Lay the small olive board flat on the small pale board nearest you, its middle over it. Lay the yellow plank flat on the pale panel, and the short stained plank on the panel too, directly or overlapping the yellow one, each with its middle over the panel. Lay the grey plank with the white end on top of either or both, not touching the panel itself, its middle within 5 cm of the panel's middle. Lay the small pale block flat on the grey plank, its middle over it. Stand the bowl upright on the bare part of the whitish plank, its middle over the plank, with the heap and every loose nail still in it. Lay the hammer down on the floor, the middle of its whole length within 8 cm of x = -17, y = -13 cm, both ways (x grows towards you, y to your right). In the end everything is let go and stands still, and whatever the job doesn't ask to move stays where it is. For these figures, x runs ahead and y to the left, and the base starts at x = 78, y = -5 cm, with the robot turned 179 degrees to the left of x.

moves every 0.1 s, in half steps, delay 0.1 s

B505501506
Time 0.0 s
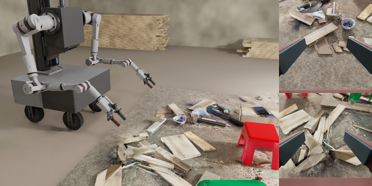C520 R481675599569568474464500407078e343633647 L537684794571566475465502406079e399636849 E500550

R500502504 L497500492 B509503512
R500502504 L497500492 B514505516
R499502503 L498500494 B517507519
R499502504 B518507520
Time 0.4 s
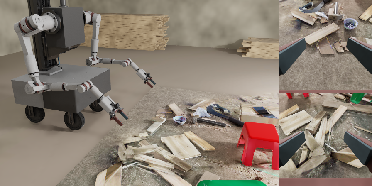C520 R486675601569568475466500406078e347633646 L538684798571566476467502406079e399636850 E500550

B518508520
B518507521
B518507521
B518507521
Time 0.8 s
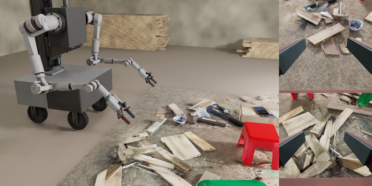C520 R497675606570568478470500405078e356633646 L541684805572566479471502404079e401636852 E500550

B518508521
B518508521
B518508521
B518507521
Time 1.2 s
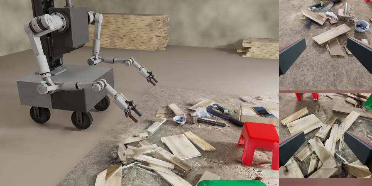C520 R508675613571568481473501404078e365633647 L544684813573566482474502403079e402636854 E500550

B518507521
B518507521
B518507521
B518508521
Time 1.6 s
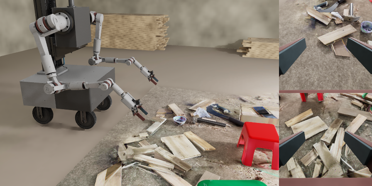C520 R518675619572568484477501403078e374633648 L547684820573566485478502402079e403636856 E500550

B518508521
B518508521
B518507521
B518507521
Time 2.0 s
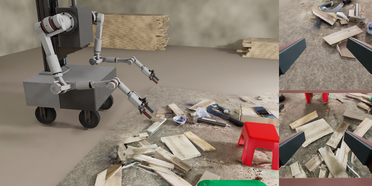C520 R528675626572568486481501402078e383633649 L549684828574566488482502402079e404636858 E500550

B518507521
B518507521
B518507521
B518507521
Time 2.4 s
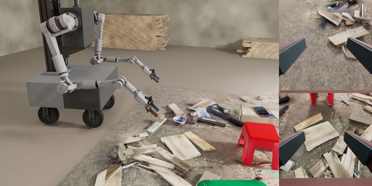C520 R538675634573568489485501401078e392633651 L551684836574566490486502401079e404636861 E500550

B518507521
B518508521
B518508521
B518508521
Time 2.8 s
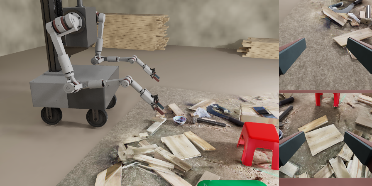C520 R548675641573568492489501401078e401633653 L552684844575566493490502401079e405636863 E500550

B518507521
B518507521
B518507521
B518507521
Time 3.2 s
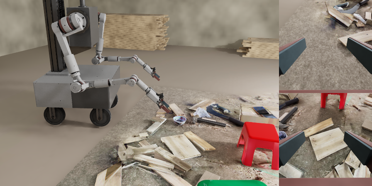C520 R558675651574568495493501400078e411633656 L554684854575566497494502400079e406636866 E500550

B518507521
B518507521
B518507521
B518507521
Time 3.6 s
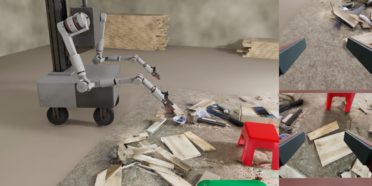C520 R566675658574568498497501400078e419633658 L555684861575566499498502400079e406636868 E500550

B518507521
B518507521
B518507521
B518507521
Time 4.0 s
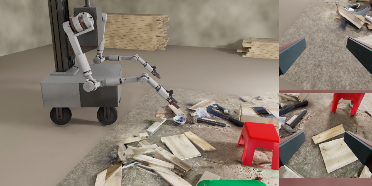C520 R574675667574568501501501400078e428633661 L555684869575566502502502400079e407636870 E500550

B518507521
B518507521
B518507521
B518507521
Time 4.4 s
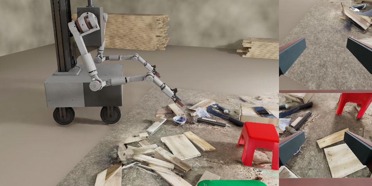C520 R582675676574568504505501400078e436633664 L555684877575566505505502400079e407636873 E500550

B519507520
B519507520
B519507521
B518507521
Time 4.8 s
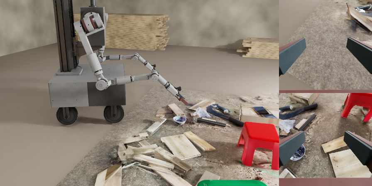C520 R590675685573568507508501400078e445633668 L556684886575566508509502400079e408636875 E500550

B518507521
B518507521
B518507521
B518507521
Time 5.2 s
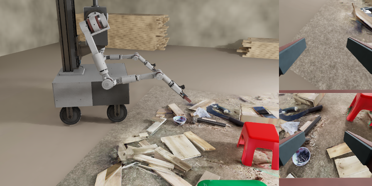C520 R598675695573568509512501401078e453633672 L555684894574566511513502401079e408636878 E500550

B518507521
B518507521
B518507521
B519507521
